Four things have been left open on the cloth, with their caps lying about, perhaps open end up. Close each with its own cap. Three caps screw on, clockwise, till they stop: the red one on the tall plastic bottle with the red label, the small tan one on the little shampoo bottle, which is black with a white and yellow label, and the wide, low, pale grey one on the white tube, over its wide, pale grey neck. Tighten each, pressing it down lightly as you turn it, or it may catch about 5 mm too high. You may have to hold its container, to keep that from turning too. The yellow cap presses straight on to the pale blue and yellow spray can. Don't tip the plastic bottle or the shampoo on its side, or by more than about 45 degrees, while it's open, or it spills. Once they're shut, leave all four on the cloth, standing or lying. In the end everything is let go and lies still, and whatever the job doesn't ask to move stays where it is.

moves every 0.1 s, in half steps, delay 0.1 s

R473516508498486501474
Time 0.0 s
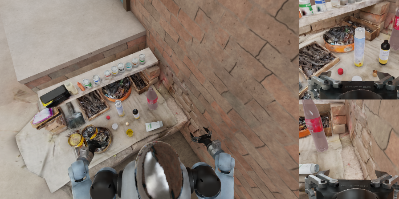C564 R587777328472557577594500534104e590741183 L425777319515556581598505479104e445743176

R446532518496472502474
R414552522493454504481e616504566
R393568522489442506495e638506597
R384574514486438503500
R381572508487440501500
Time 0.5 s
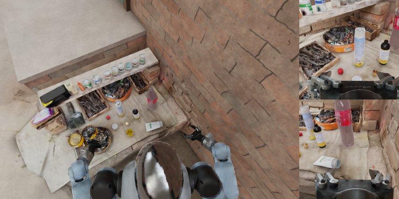C564 R567788331445560558575505566079e611742197 L425777319515556581598505479104e445743176

R376560502489444501500
R374554499489448504500
R369544495488454507500
R369536495489458509500e495544628
R366534489484466516500e470552615
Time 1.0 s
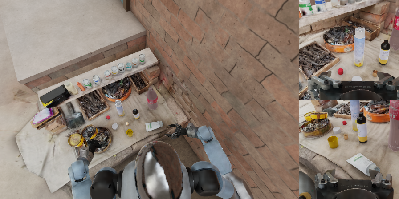C564 R534802330424561520536516592079e624751231 L425777319515556581598505479104e445743176

R368536488478474519500
R368544493472482520500
R372550500469486519500
R370544508490482508500
R370534517511476494500
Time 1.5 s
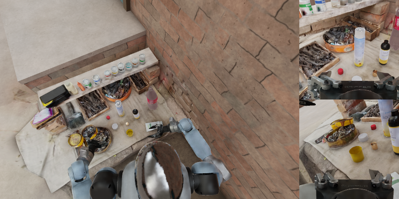C564 R500812328413549492513538592079e609764256 L425777319515556581598505479104e445743176

R389520522540464478500
R411522529563454465500
R436522521552466474500
R453528510531480485500
R484528500513490491500
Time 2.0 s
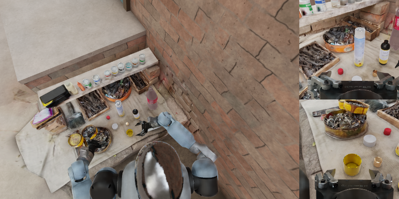C564 R477821333430571490488501599079e595766277 L425777319515556581598505479104e445743176

R494506501
hold
hold
hold
R484516500
R466532496
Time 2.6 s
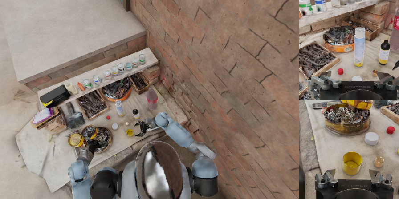C564 R475823333431572491486499599079e593766279 L425777319515556581598505479104e445743176

R454540491
R457542492
R468536495
R475528496
R487516498500502500460
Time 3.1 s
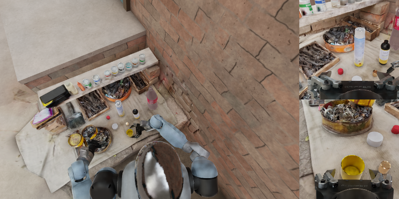C564 R465832332431572490486500599079e585768280 L425777319515556581598505479104e445743176

R495506498500500500460
R499502498498500501460e506496506
R499500498498500501460
R503502501500500500460
R503502501502500499460
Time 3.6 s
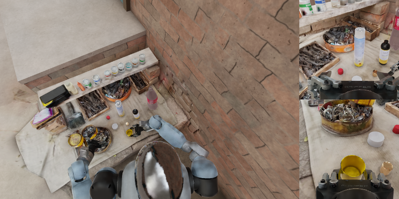C564 R464832331430571490486500599053e584768280 L425777319515556581598505479104e445743176

hold
hold
hold
hold
R504472500 L507502517504512500472
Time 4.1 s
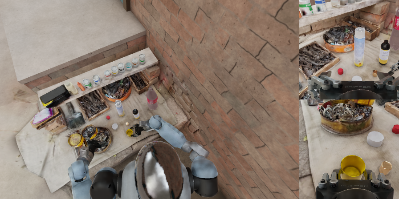C564 R465832332431571491486499599053e585768280 L425777319515556581598505479104e442744177

R507444501 L515504531510526501472
R498400505486508517490 L519508547514540501480e396502539
R490374508473516533490 L524510555516550500494e375504560
R501388518455528539490 L523512558514554497500
R505404522441536542490 L522510561514552492500
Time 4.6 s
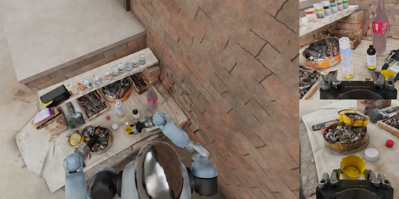C564 R465809332417555486496519598053e587769276 L432778330547545576582510444076e422745189

R504420532436538542490 L524506560512550484500
R501430531435536543490e478518453 L529504557506550478500
R497432531436534545490e474518453 L521506546503550489500
R496438530437532544490 L515504535504552500500
R489434526435530547490 L527480520519536510500
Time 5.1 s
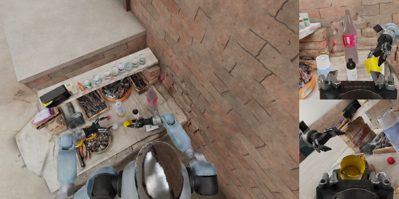C564 R465789340401514494505568574053e582773266 L439778341580534550551507414076e401747214

R489434526434526550490e483508457 L537460509533518514500e476476506
R490436531435520552490 L555446492530504501500e499484464
R486440528437514551490 L560442485525494491500
R487452526449508544490e490502499 L555468497513494491500
R489464522464504534490e490500508 L545492512
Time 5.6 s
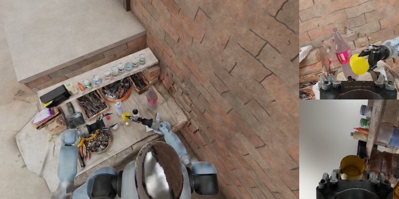C564 R463770349406470518475594524053e575776257 L449768342583525550544528414076e399746217

R494486515484502516490 L525500512
R496496505 L511498503
hold
R499496503
R499496503
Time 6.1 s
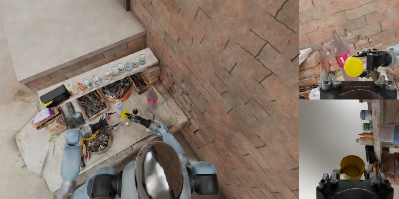C564 R462768351410462523465593514053e574776257 L453767344583524551544528415076e400748217

R499496503
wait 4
L516504509500498504500
L534508520498494508500
L546506521497496506500
L546506521
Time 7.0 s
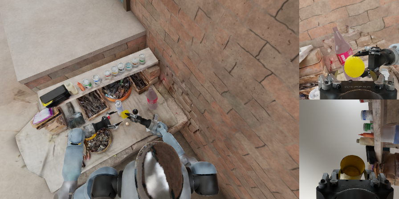C564 R462767351410462523465592514053e574776258 L457769347580528553546529416076e400749218

L536506519
L527508515
L512504509500500500460
L504502503500500500460
L498500501500500500460
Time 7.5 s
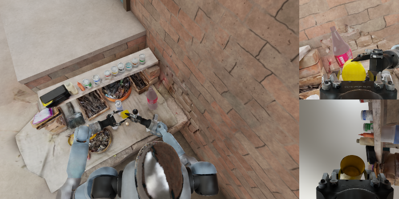C564 R462767351410462523465592514053e574776258 L464770350580528553545529416059e401751222

L498502501500500500460
L498502501500500500460
L499502498498500501460
hold
hold
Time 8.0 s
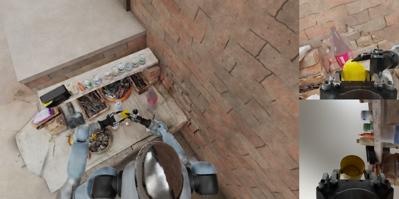C564 R462767352410462523465592514053e574776258 L464770351580528553545529416052e401751222

hold
hold
R499500498500500500524
R499500498500500500524
R500498500500500500521
R500500500500500500507
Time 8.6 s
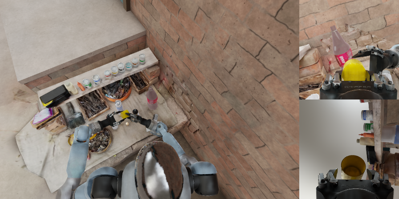C564 R462767351410462523464592514075e575776257 L464770350580529553545529416052e401751222

hold
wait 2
R524512494 L482492492
R548520487 L465486483
R564532504513510474500e586484491 L441478496500498516490
R567528522528522451500e610476492 L424476508497498531490
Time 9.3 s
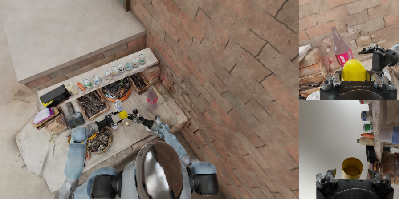C564 R468771351410465524468593516075e579775256 L459769348579531552545529415052e399748222

R559502532539524442495 L422466529496502539490
R540484531542522440495 L427470542494502540490
R536472533545522441500 L439476563488508541490
R539468529548520442500e569468510 L453488572479516541490
R539468522549518443500e569464517 L462492571477522545490
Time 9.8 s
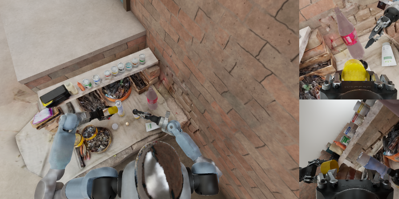C564 R481773360409506540527583549071e600769255 L442763357566561544528534410052e384731237

R538468520551516442500 L469492565477524545490
R545464519551518447500 L481492561479526546490
R557462521552522449500 L486494558482528546490e512420646
R572462527547536453500 L492506552485530547490e505372625
R579462532545546461500 L477520549485534556490e516358621
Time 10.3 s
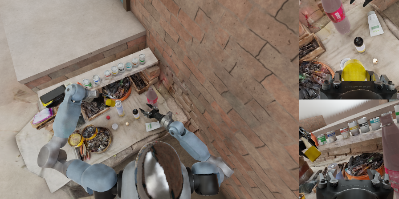C564 R495767368430525567572528564071e612762256 L436764370542589517495521402052e384718275

R576454538542550472500 L484532554488540557490e543380623
R572448547540554478500 L492538557491542555490e564404620
R540462549527536487500e441534496 L500534546493534541490
R509486545511518496500e449528512 L503532535496526530490
R508498532504508500500 L502518517499512514490
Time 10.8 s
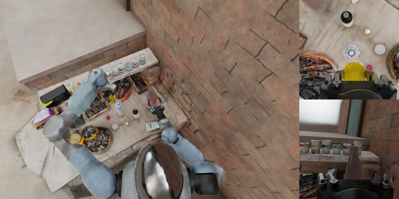C564 R511757380468510594594493533071e606767252 L435772382504600501458503409052e394696300

R502498512 L503504505e508486510
L497496504e501486502
L496496505
L499498503
hold
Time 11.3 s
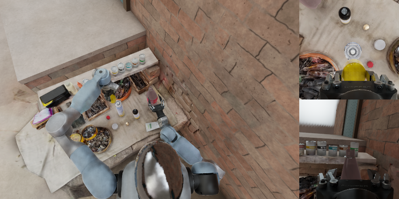C564 R512757383470508595595492531071e603768253 L435774383500600501455500411052e397694304

hold
L508500498
L514502492
L519504489
L520506491e503468505
L519506489e504458507
L511502491
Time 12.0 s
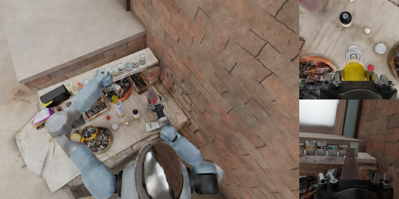C564 R512756383470508595595492531071e603768253 L439775382500600501456501410052e397691304

L518500492
L522504490
L522504490e507468505
L519506489e508462507
L508508493
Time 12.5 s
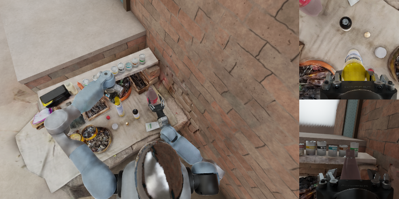C564 R512756383470508595595492531071e603768253 L443776380501600501455501410052e398687305

L511514494
L511518494
L505524493e508484507
L502524495e509480509
L497518499
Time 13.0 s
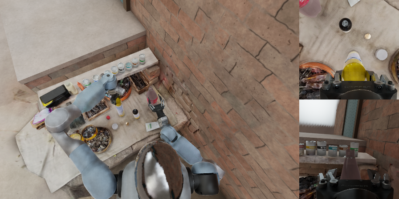C564 R512756383470508595595492531071e603768253 L445780379500600501455501410052e399684306

L500518500
L500520500
L499524498e508494507
L499526498e509490509
L500500500500500500490
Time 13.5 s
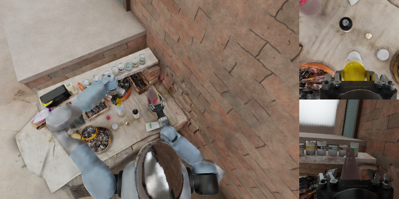C564 R512756383470508595595492531071e603768253 L446782380501600502455502411052e400682306

L500500500
hold
hold
L499504498
L501504497
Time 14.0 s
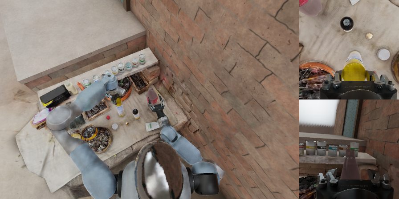C564 R512756383470508595595492531071e603768253 L445782380501600502455502411052e401681307

L500504496
L498502492496500502490
L495504491495500503490
L496502493495500503490
L499504498e511482508
L500508500e511480508
L496508502
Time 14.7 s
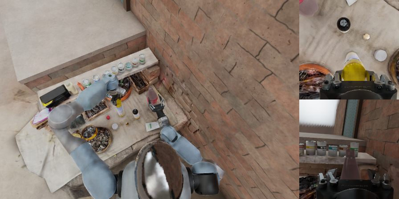C564 R512756383470508595595492531071e603768253 L445783379500600498455498411052e402680308

L497510499
L499512498
L499516498
L499518498
L497522495e507496505
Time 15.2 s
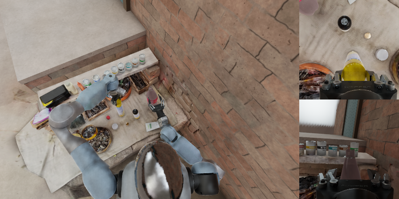C564 R512756383470508595595492531071e603768253 L445785380499600499455499410052e403679309

L496524493e508496507
L495520496
L496524493
L500500500
L500500500500500500490
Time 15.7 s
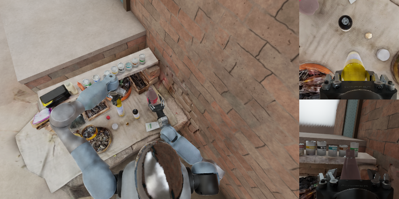C564 R512756383470508595595492531071e603768253 L445786380500600499455499411052e404678310

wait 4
L498506496
L496508493
L495512491497500499490
L495514491
L495516491
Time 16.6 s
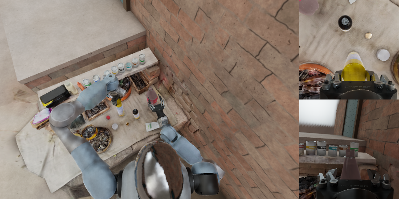C564 R512756383470508595595492531071e603768253 L445786380500600499455499411052e404678309

L495518491
L495520491
L497522490e507498505
L497522490e507498505
L500500500500500500490
hold
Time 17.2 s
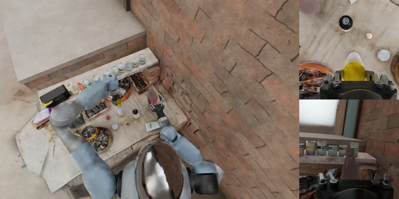C564 R512756383470508595595492531071e603768253 L445786380501600499456499410052e405677310

hold
hold
hold
L500502500500500500524
L500502500500500500524
L500502500500500500521
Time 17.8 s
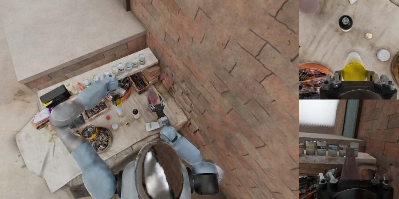C564 R512756383470508595595492531071e603768253 L445786380500600499456499410061e405676310

L503500501500500500507
hold
hold
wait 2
L500470500
L498440501
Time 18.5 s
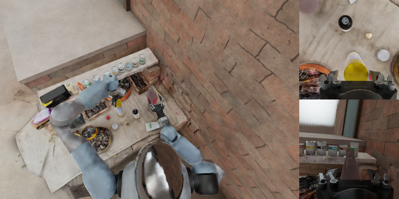C564 R512756383470508595595492531071e603768253 L445785379500600498456498410074e403676308

L471414518507506487500
L440408528510510476500
L416484517507502484485
L420560503507496492485
L439614472498494501489
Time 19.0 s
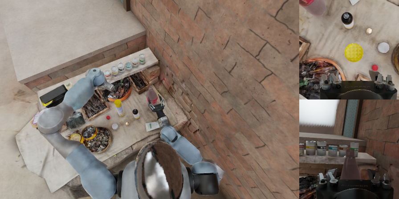C564 R512756383470508595595492531071e603768253 L433777384513599504452510413063e396676301

L445624462496490509500
L457618455497494511500e486556492
L456616444494496510500e483560486
L457616444493506508500
L457612451495520507500
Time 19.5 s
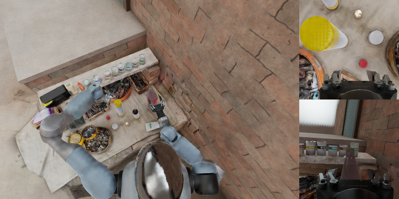C564 R512756383470508595595492531071e603768253 L420804374504600502456504411061e392687298

L466596464496518505500
L481580474496508505500
L495542491e504530503
L496512497e498516496
hold
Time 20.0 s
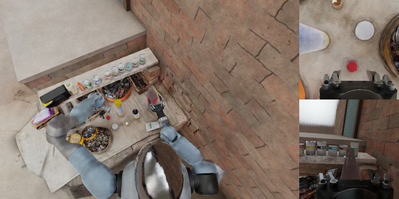C564 R512756383470508595595492531071e603768253 L415823367501600499446499416061e393695300

L496498502
hold
L496498502
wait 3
L499520503
L498542505
L501560502
L500562500500502500500
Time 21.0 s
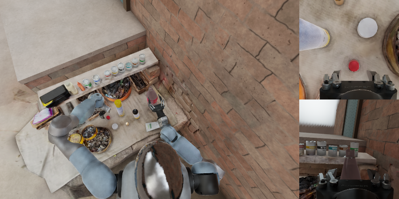C564 R512756383470508595595492531071e603768253 L415828369501600500447500415060e395698301

L498550496
L498540492
L500522496499500498460e504520500
L502510495499500498460e501514497
L502504499500500500460
